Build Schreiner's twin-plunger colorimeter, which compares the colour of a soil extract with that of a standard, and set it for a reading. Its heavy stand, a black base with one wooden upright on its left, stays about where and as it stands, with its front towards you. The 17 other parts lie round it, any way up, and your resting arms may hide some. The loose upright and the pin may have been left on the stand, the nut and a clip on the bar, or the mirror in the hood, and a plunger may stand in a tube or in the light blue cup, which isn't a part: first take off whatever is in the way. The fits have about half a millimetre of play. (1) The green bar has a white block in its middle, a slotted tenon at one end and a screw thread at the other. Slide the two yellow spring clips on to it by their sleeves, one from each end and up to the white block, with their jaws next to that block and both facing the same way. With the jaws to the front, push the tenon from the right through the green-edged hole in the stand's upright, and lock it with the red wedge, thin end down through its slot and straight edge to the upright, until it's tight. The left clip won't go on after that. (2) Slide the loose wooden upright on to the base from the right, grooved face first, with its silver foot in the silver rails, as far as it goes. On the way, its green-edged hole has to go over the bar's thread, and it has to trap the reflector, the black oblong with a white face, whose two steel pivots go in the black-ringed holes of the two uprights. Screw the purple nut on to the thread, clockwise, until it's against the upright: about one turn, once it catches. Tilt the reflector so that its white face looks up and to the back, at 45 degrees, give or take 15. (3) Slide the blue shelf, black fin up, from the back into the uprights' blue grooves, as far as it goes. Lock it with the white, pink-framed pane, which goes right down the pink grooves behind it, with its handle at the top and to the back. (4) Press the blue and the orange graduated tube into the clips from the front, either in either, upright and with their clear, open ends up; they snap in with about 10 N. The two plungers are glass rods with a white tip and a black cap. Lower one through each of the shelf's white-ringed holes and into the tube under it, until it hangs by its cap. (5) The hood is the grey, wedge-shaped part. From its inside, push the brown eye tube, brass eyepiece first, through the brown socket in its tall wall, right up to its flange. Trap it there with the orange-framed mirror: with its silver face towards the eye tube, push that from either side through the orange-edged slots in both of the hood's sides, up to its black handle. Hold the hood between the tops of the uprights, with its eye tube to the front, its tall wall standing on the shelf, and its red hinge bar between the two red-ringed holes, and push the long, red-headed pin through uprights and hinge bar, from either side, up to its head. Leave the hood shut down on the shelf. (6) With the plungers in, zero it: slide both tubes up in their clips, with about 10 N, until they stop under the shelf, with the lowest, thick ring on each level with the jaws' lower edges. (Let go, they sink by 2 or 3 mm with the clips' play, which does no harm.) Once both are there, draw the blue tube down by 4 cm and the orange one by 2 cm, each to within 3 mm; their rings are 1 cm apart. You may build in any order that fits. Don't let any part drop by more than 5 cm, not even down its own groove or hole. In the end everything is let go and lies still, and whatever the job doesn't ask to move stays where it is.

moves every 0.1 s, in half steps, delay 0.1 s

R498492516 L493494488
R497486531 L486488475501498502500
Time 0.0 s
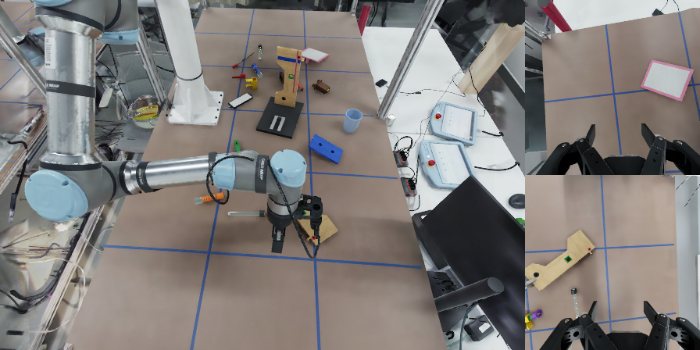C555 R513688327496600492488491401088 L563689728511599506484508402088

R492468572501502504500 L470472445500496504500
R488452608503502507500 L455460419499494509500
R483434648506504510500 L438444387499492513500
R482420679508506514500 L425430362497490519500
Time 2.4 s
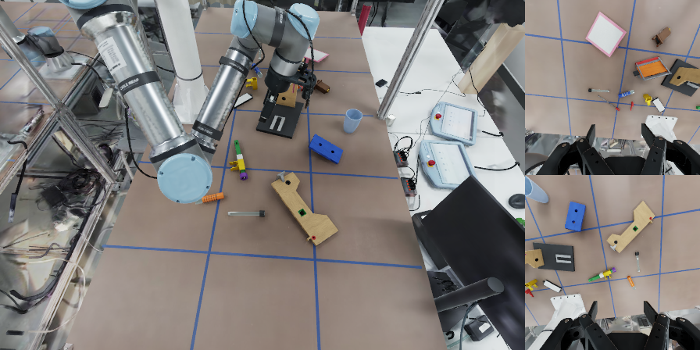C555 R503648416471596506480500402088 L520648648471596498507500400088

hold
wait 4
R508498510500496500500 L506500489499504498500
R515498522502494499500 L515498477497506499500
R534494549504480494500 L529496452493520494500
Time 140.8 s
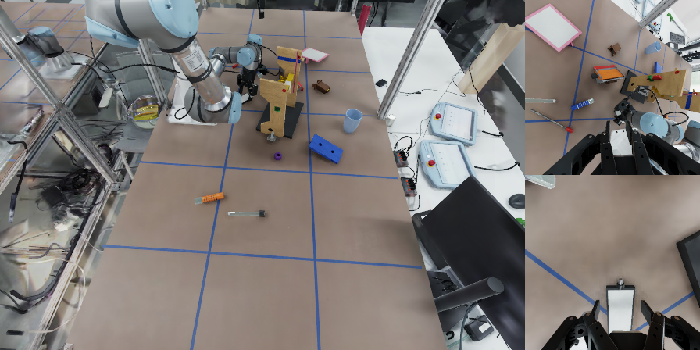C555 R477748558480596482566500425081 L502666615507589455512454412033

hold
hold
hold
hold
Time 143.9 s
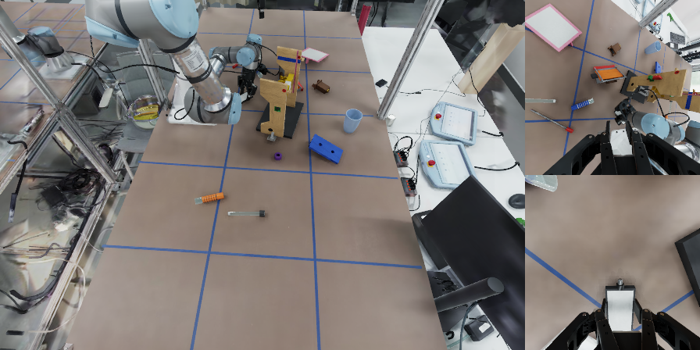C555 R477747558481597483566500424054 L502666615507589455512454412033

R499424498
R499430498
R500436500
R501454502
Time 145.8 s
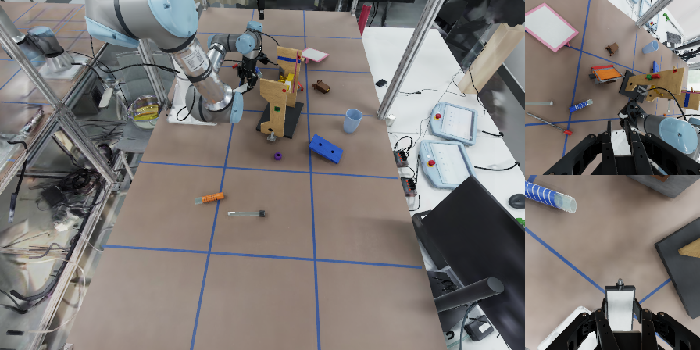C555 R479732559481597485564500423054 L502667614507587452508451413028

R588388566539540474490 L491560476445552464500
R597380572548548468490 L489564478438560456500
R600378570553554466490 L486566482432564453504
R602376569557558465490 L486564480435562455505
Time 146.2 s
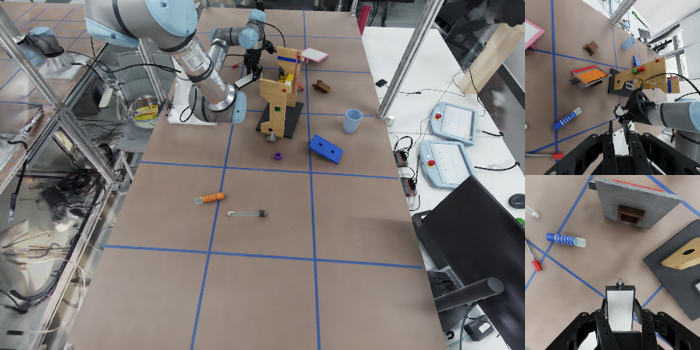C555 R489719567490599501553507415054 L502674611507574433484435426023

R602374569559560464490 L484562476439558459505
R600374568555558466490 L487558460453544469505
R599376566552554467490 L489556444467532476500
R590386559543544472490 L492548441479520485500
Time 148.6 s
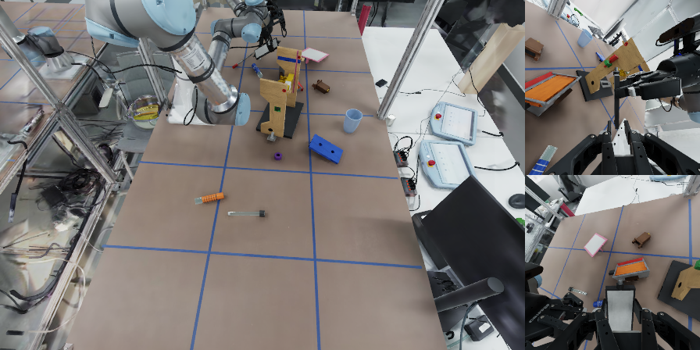C555 R514687585526588540519536408054 L499689597497549413450424459028

L497534437
L496530446
L497526454
L498518467
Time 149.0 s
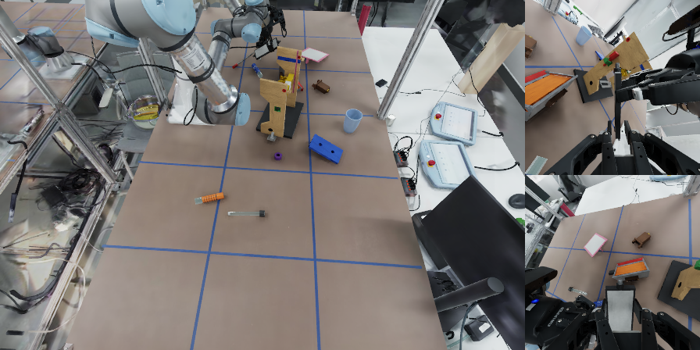C555 R514687585526588540519536408054 L499693590497549413450424459028

L498512479
L499508487
L499504492
L499504496
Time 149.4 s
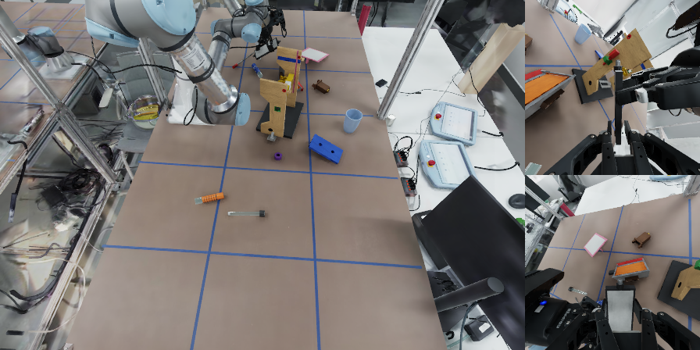C555 R514687585526588540519536408054 L499695587497549413450424459028

L499502496
hold
hold
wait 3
L501500502500500500473
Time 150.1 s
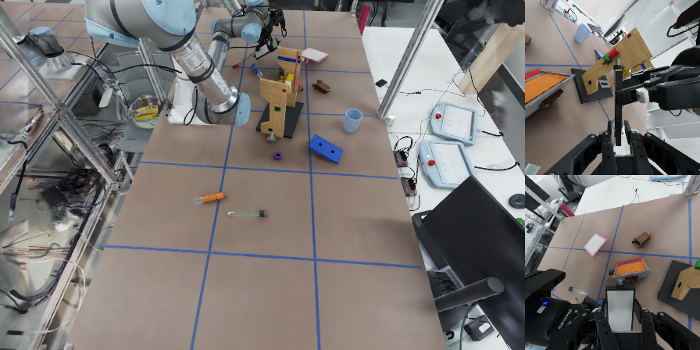C555 R514687585526588540519536408054 L499695587497549413450424459028

L501500502500500500473
L501500502500500500473
hold
L500500500498500501486
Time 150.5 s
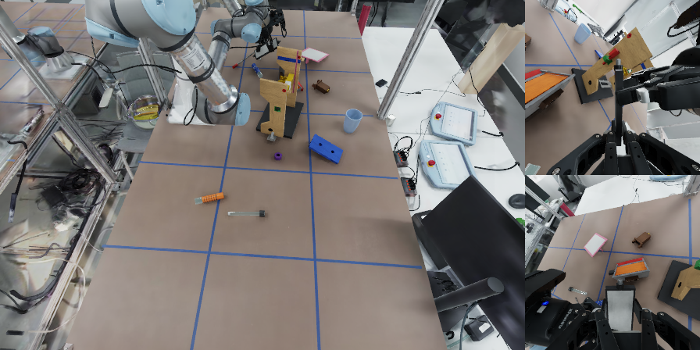C555 R514687585526588540519536408054 L499695587497549413450424459012

L500500500500500500489
L500500500500500500489
L500500500500500500489
hold
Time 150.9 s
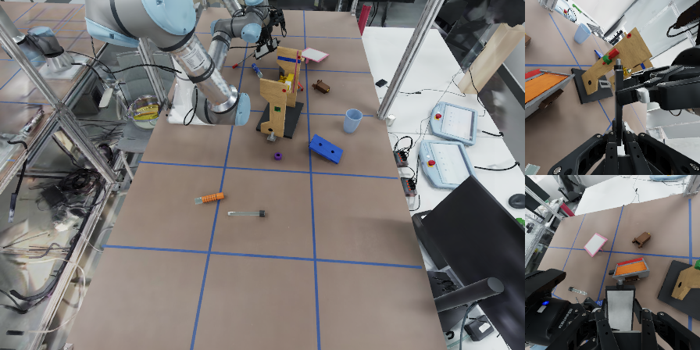C555 R514687585526588540519536408054 L499695587497549413450424459011

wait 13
R500500500500500500516
R500500500500500500516
R500500500500500500516
R500500500500500500516
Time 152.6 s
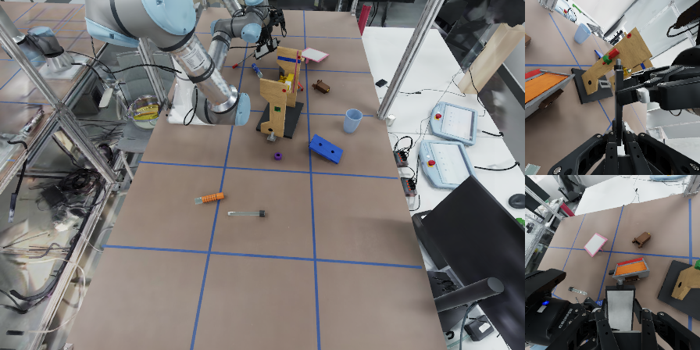C555 R514687585525588540519536408055 L499695587497549413450424459011

R500500500500500500514
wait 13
R498488494
R494476490
R488454479
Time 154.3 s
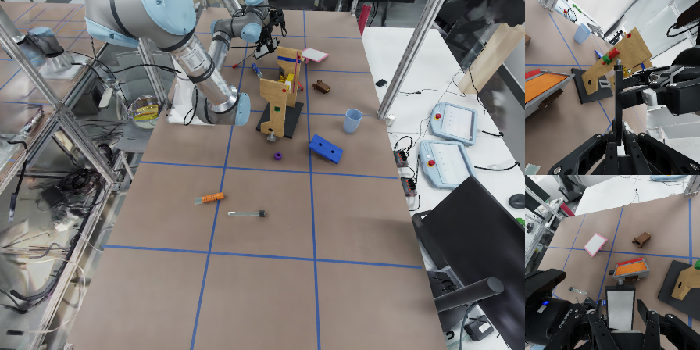C555 R514687585526588540519536409070 L499695587497549413450424459011

R482438471
R481438469
R484442470
R489460478
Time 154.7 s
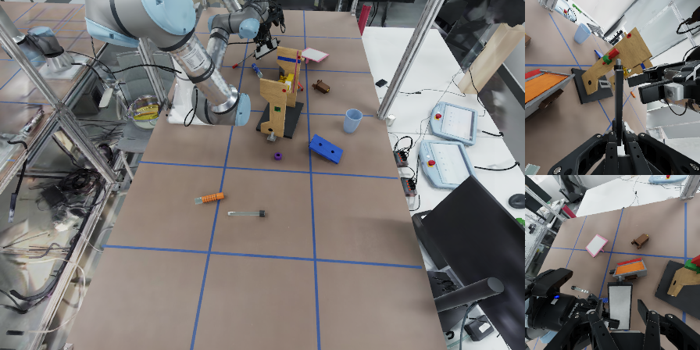C555 R512680582526588540519536409070 L499695587497549413450424459011

R492474486
R496488491
R498494494
R499498496
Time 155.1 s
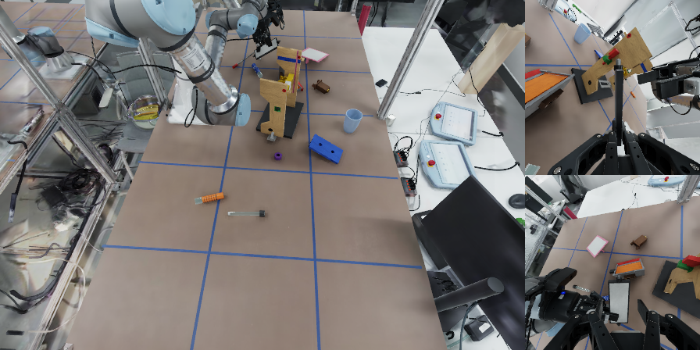C555 R511676581526588540519536409070 L499695587497549413450424459011

hold
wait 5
R499498486501502502500 L501504487499496503490
R497494469 L502508473500492504490
R489476429501504504500 L506518444498478511490
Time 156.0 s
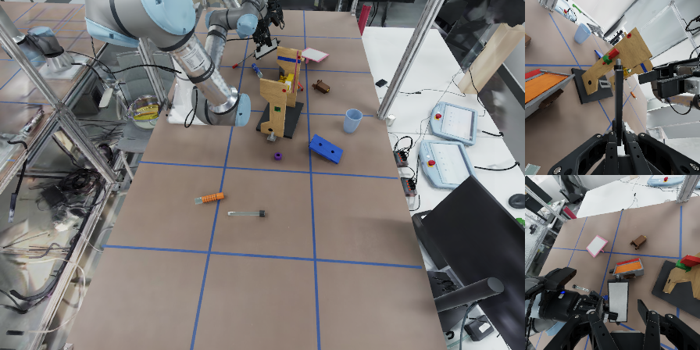C555 R511676580525588540519536408070 L499695587498549413450424459011

R484460393502506506500 L507528420498466518490
R477438354503508507500 L509536398498446527490
R472420324504510509500 L510542382497432536490
R468410304504512511500 L508546379497418542490
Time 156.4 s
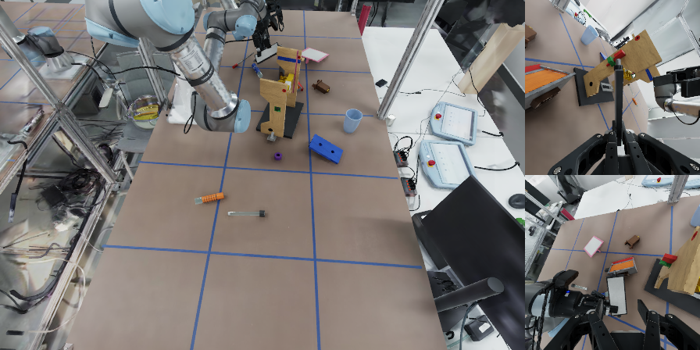C555 R509672568524588540516537408070 L500698578506548413461420453011

R466404292505514513500 L506546379495410547490
R465406284505516513500 L503548383496404549490
R465410278506516515500 L501548386494402552490
R463422274506516515500 L499548387494400552490
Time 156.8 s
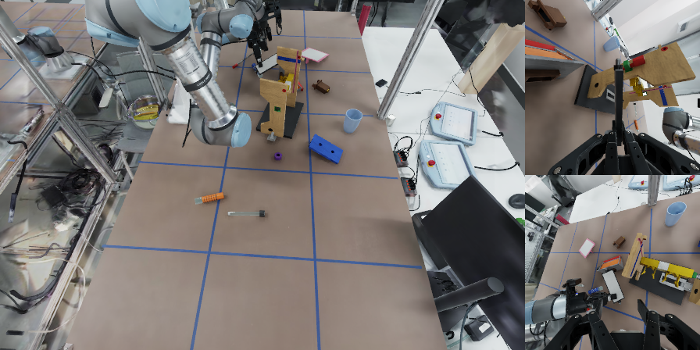C555 R505661544522589540509539408070 L501704563528551418496416446011

R462432270506516515500 L497548387494400552490
R460450266506518515500 L497548383494402550490
R460462266506518515500 L498548380496404549490
R460482266507518517500 L507542375496412545490
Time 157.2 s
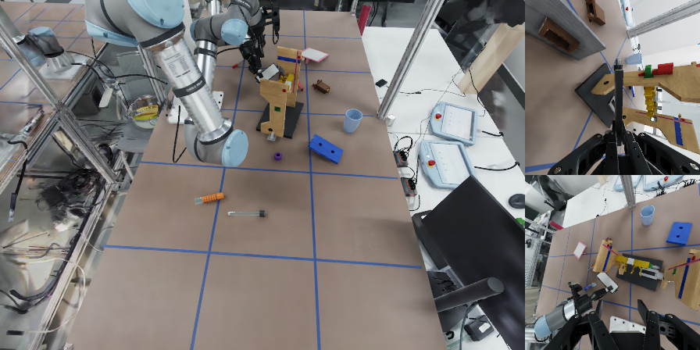C555 R501653516519589541500541409070 L502710550547558433536418454011

R460496266507518517500 L516538371496420540490
R459514269506518515500 L537530363496440529490
R460526271506516515500 L553522357497456520490
R459542274506516515500 L566528362499474513490
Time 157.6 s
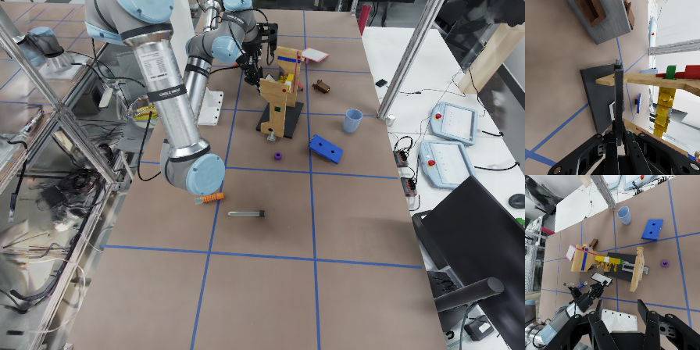C555 R497653488517590541491543410070 L503715534556566450561426472011

R459552275506516515500 L578534369498484507490
R460558284505514513500 L575552389500492504490
R463564289505514513500 L572570405
R466556309504512511500 L563578430
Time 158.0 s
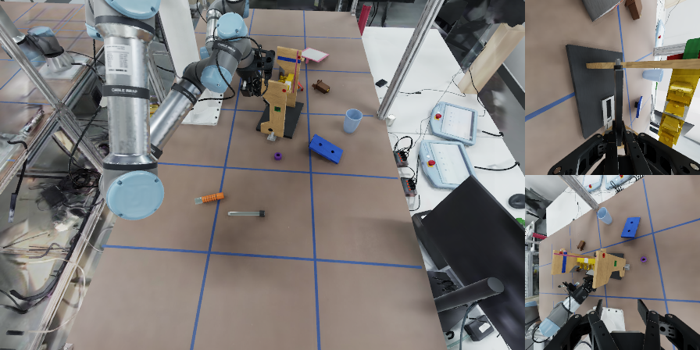C555 R493658461514590542482544412070 L512720519557568454567429478011

R470548329504510509500 L554582451
R475534364503508507500 L544572470
R480522394502506506500 L536562482
R488514430 L526544490
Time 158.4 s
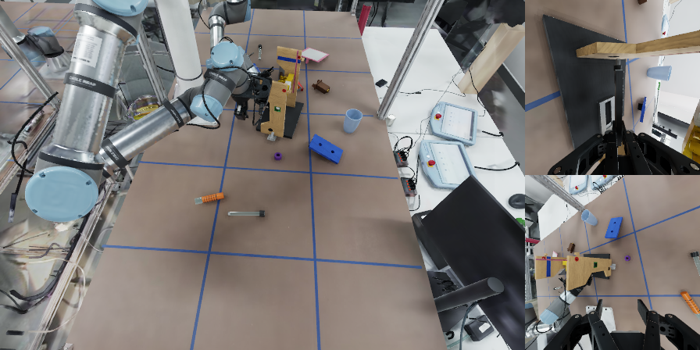C555 R489664440512589543476545414070 L518729512557568455567429478011

R492508458 L517528493
R496506478 L511514496
R498504490 L506506498
R500502496 L503502497
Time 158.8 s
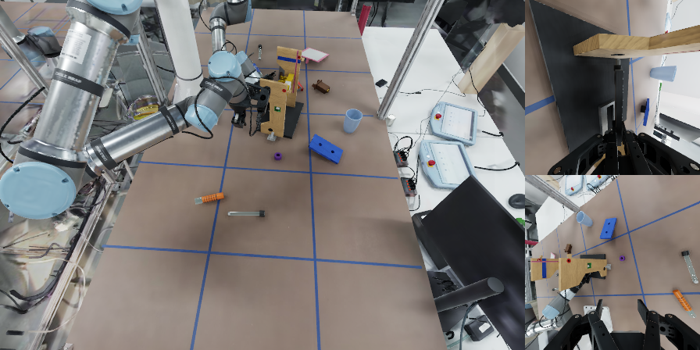C555 R488665433512589543475545414070 L521734511557568455567429478011

hold
hold
hold
hold
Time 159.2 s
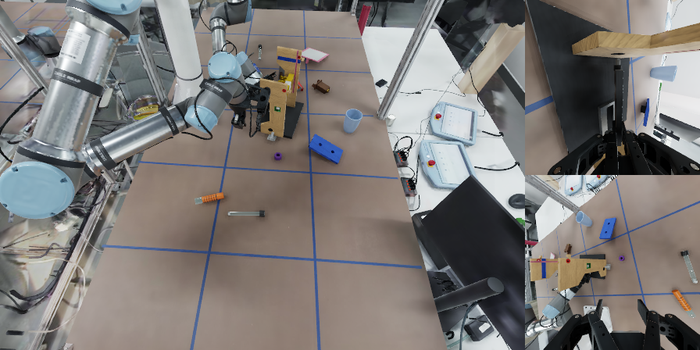C555 R488666433512589543475545414070 L521734511557568455567429478011

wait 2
L500498506
L500498511
L501500513
L501502514
L503502514
L503502512
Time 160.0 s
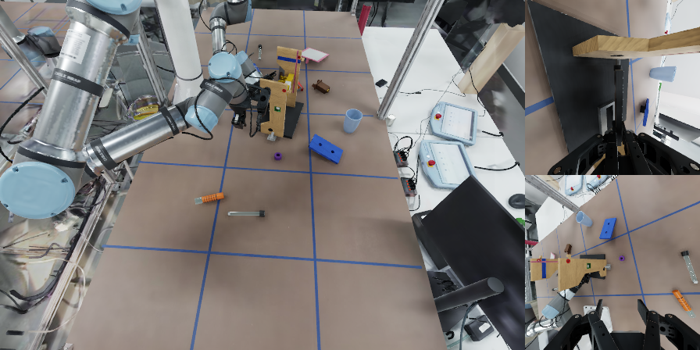C555 R488666433512589543475545414070 L521733512558568455567429478011

L503502512
L503502512
L503502514
L504502516
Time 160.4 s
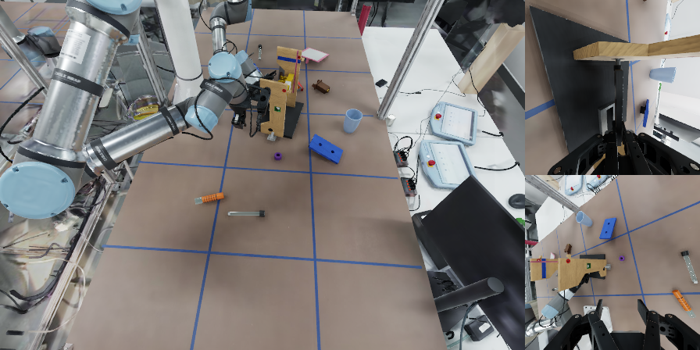C555 R488666433512589543475545414070 L521733513558568455567429478011

L505502513
L504502511
L503502507
L502502506
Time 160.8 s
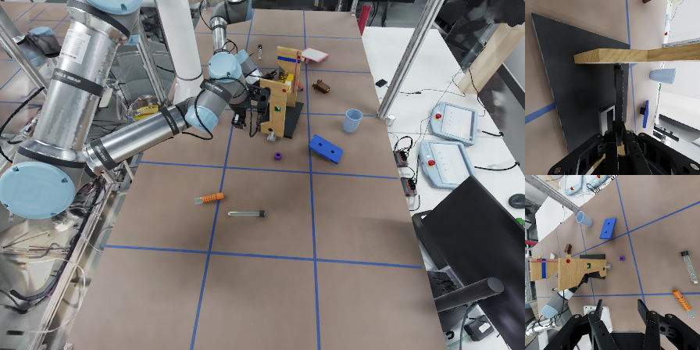C555 R488666433512589543475545414070 L522734514558568455567429478011

L501502504
L499500503
hold
hold
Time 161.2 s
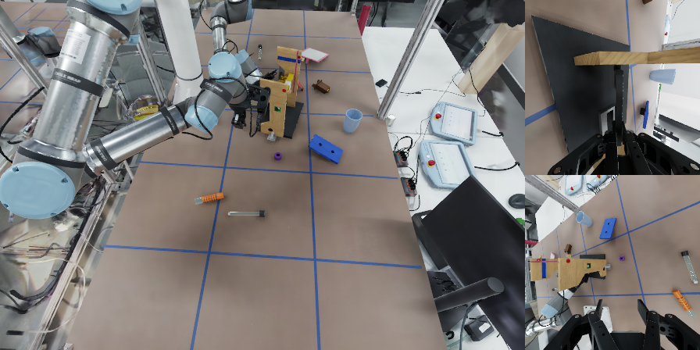C555 R488666433512589543475545414070 L522734515558568455567429478011

hold
hold
hold
L499502498
L499504498
L499504498
L499504498
L499504498
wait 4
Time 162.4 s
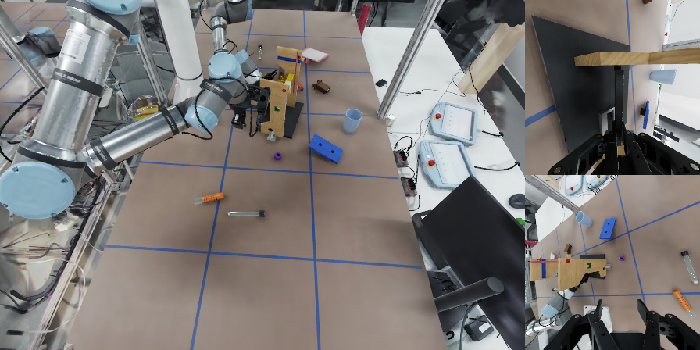C555 R488666433512589543475545414070 L522734515558568455567429478011

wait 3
R505512507500504500460
R508526514501506502460
R519554533503518507460
R527580547505528513490
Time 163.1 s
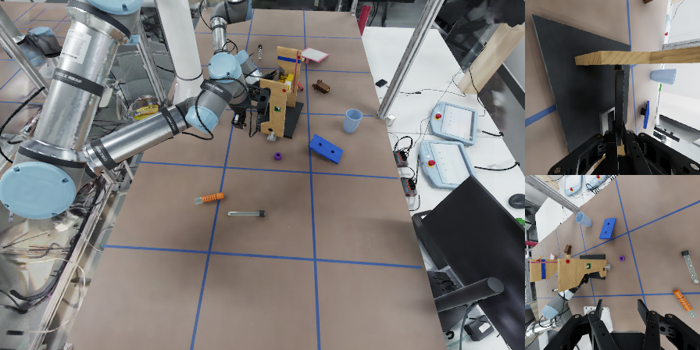C555 R488667434512589543473545415063 L522734515557568455567429478011

R536606565509544522468
R543624576511558528484
R545634583513568534494
R546638585515576537494
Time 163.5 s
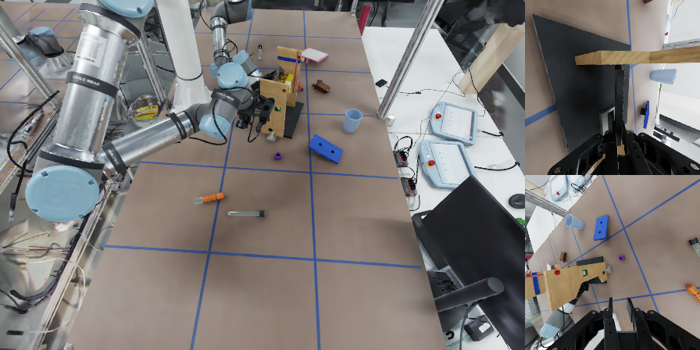C555 R493678440512589544457544422028 L522734515557568455567429478011

R546638585516582541500
R544636584517586543500
R544634584517588545500
R544632584517588545500
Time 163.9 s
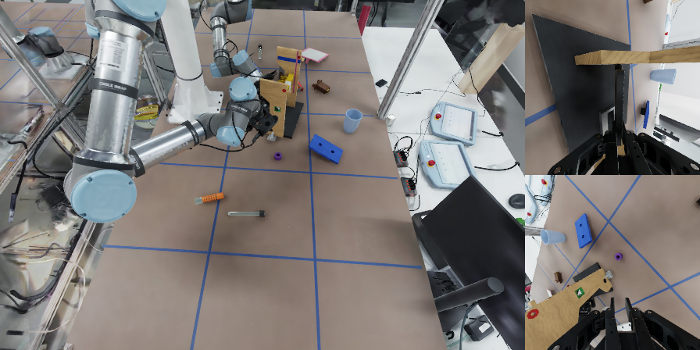C555 R498694450512588545427539444025 L522734515557568455567429478011

R544634584517588545500
R545634583517588545500
R546636585517588543500
R546638585517586543500
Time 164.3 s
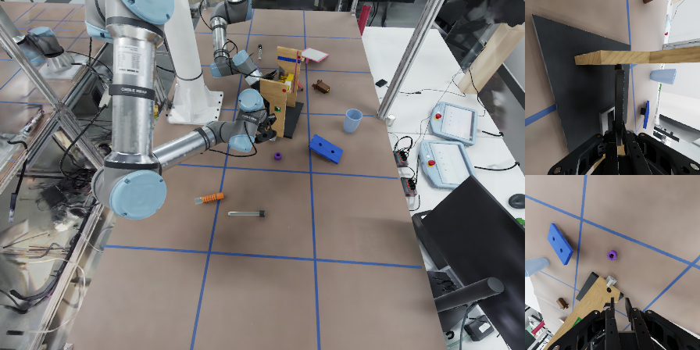C555 R504710460513587547406526478025 L522734515557568455567429478011

R545636583515578539500
R543632582514570535500
R539618573511556528500
R534604566509546522500
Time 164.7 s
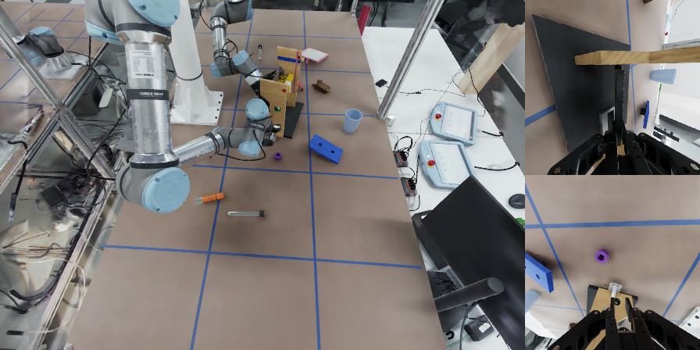C555 R509726470515586548401510512025 L522734515558568455567429478011

R527584554507534517500
R521568543504524511500
R514546529503516507500
R509530518501508504500
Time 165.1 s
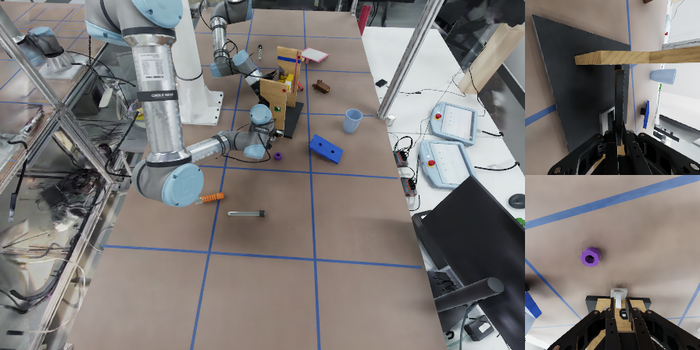C555 R513737476516586548404502528025 L522734515557568455567429478011

R504516511
R502508506
R501504504
hold
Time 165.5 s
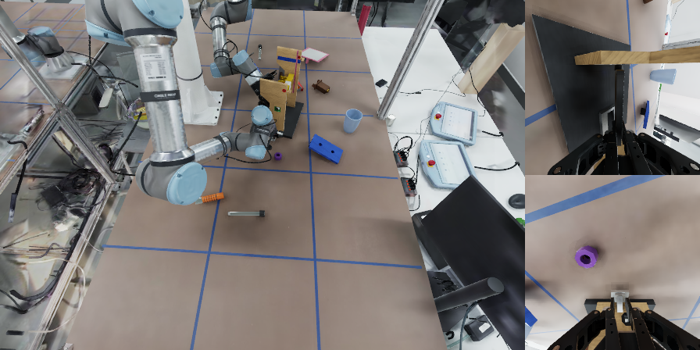C555 R514740478516586548405501530025 L522734515558568455567429478011

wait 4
R500500506499502503500
R501502513
R504502520
R505502524
R506502528
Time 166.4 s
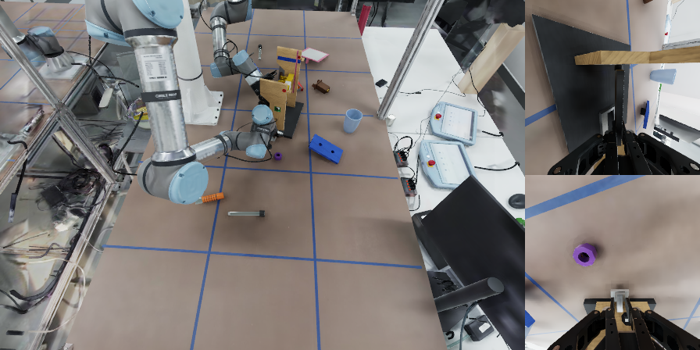C555 R514740480516586548405500531025 L522734515557568455567429478011

R509502529
R509500529
R510500531
R510500531
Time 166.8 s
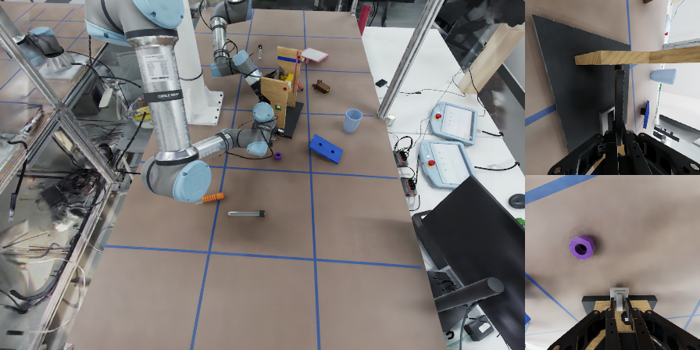C555 R515740483515586548405500531025 L522734515557568455567429478011

R510500531
R510500531
R510500531
R510500531
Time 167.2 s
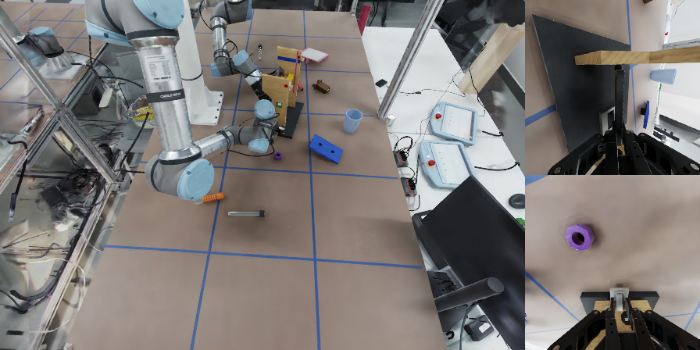C555 R516740487515586548405500531025 L522734515557568455567429478011

R510500531
R510500531
R512500530
R512500530
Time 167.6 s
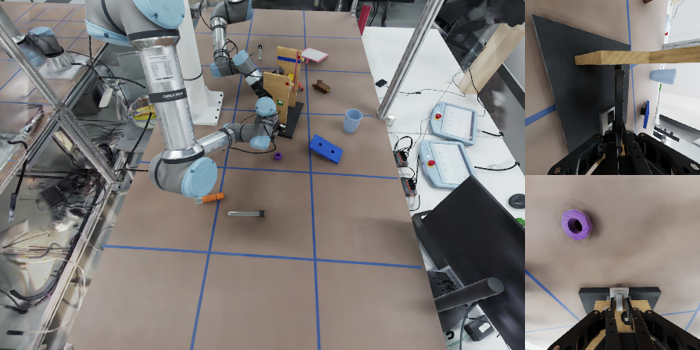C555 R517740491515586548405500531025 L522734515557568455567429478011

R512500530
R510502531
R510502531
R508500527
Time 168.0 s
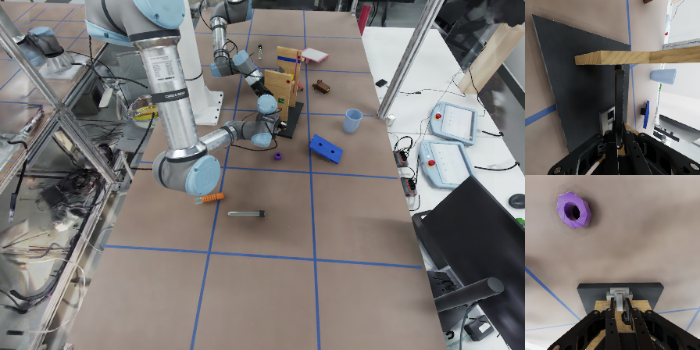C555 R519740494515586548405500531025 L522734515557568455567429478011

R506500521
R507500517
R505500513
R504500511
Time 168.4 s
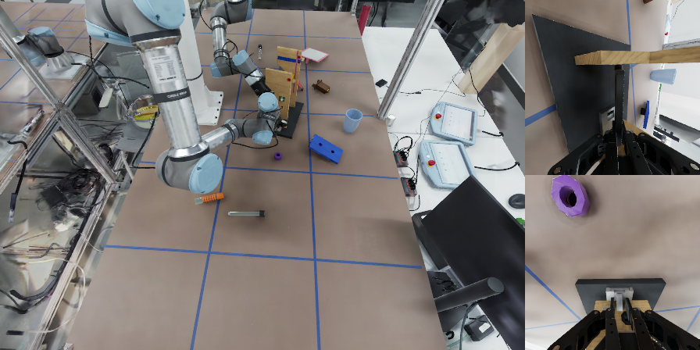C555 R520740497515586548405500531025 L522734515557568455567429478011

R504500511
R504500509
R502500510
R503500512
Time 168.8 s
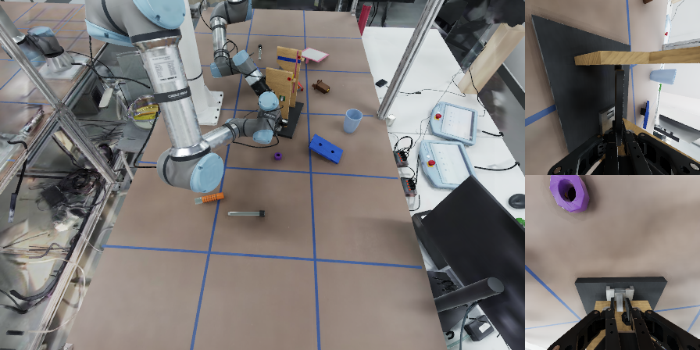C555 R520740498515587548405500531025 L522734515558568455567429478011

R500500500
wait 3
L499498498
L499496498
L497498499
L494500500
L497502499
L499504498
L499502498
L497500499
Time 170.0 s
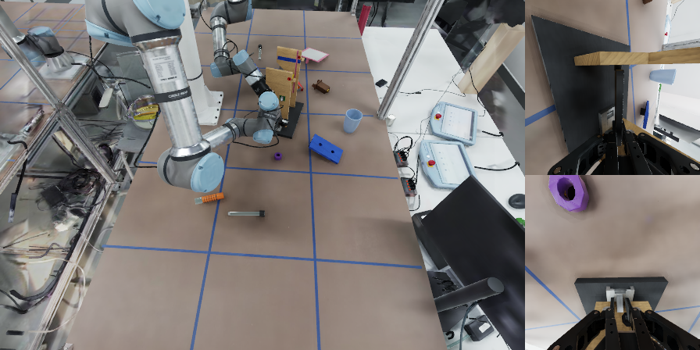C555 R520741498515587547405500531025 L522734515558568455567429478011

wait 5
R498494501
R499494503
R500494504
R500496506
R500496506
R501496508
R502496510
R502496510
R503496512
R500500500
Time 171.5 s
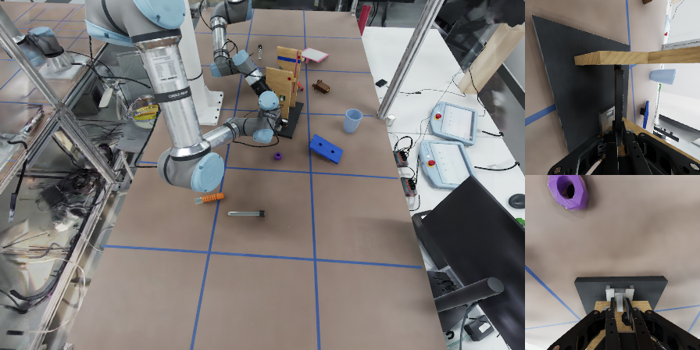C555 R520740499515587547405500531025 L522734515558568455567429478011

R500500500
hold
hold
L502502499501500497522
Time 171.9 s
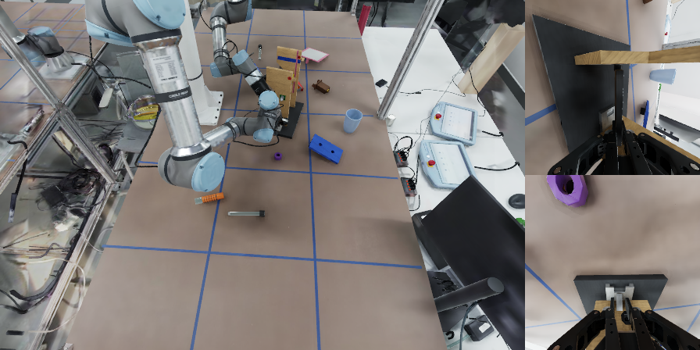C555 R520740499515586548405500531025 L522734515558568455567429478011

L502502499501500497522
L502502499501500497522
L501502502500500500522
L500500500500500500513
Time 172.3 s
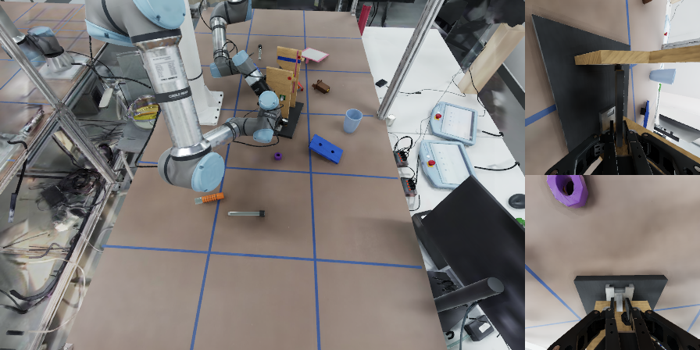C555 R520740499515587548405500531025 L522734515558568455567429478026

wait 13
R501500502
R501500504
R502500506
R502500506
R502502506
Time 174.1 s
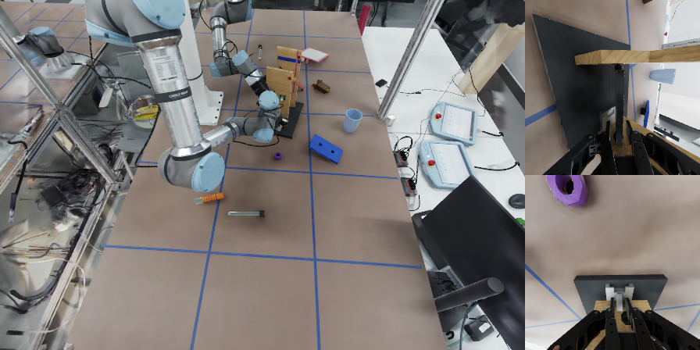C555 R520740499515586548405500531025 L522734514558568455567429478032

R502502506
R502502506
R501502504
hold
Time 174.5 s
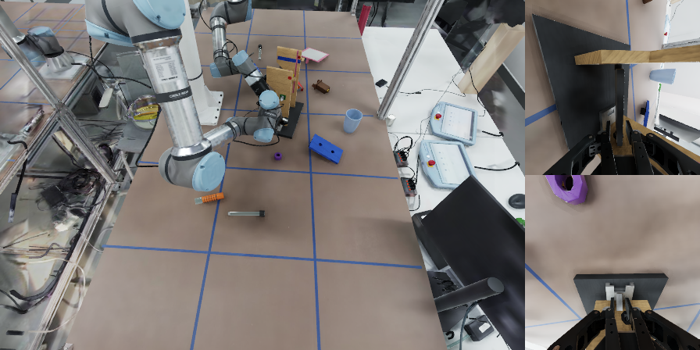C555 R521740500515586548405500531025 L522734515558568455567429478032

R500500500
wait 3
R496490489500500500536 L492488507
R493480477500500500536 L482478515
R488464458500500500536 L467456530
R481450441498502501535 L451442540500502500500
